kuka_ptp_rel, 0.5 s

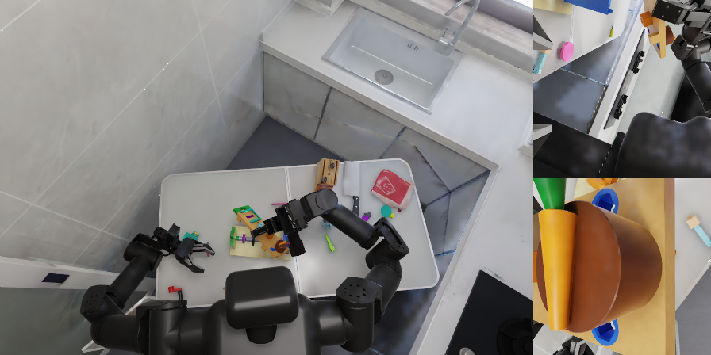R joints -38 -41 50 -109 41 -57 55, 295 -9 219, -7 61 -79, -31 73 60, 76. L joints -9 59 -46 -86 48 -16 -94, 205 199 179, -50 -86 -6, -82 45 35, 69. Camera 76 -20 1373, 35 -2 -93, -8 -100 0

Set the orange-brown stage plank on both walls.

R: PTP_REL {A1 -1.16, A2 2.24, A3 -0.58, A4 -1.37, A5 15.49, A6 -10.64, A7 -8.94}
R: GRIP(64.1)
L: PTP_REL {A1 -4.21, A2 -0.15, A3 -3.55, A4 7.99, A5 -8.44, A6 -14.57, A7 -7.51}
L: GRIP(69.4)
